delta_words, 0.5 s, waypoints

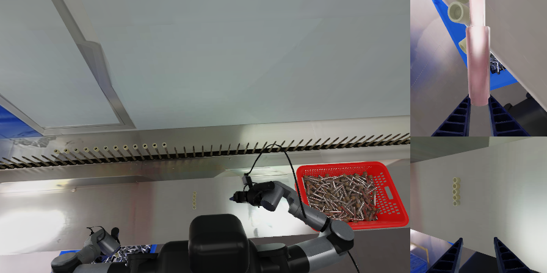R 156 1202 235, -50 85 18, 87 49 6, 41. L -538 1394 -36, -34 92 -19, 62 37 70, 24. Camera 1425, 0 89 45, 100 0 0

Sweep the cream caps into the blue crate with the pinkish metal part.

R right 1 down 1 near 1 tipaway 0 open 1 L left 55 near 50 ccw 9 close 24
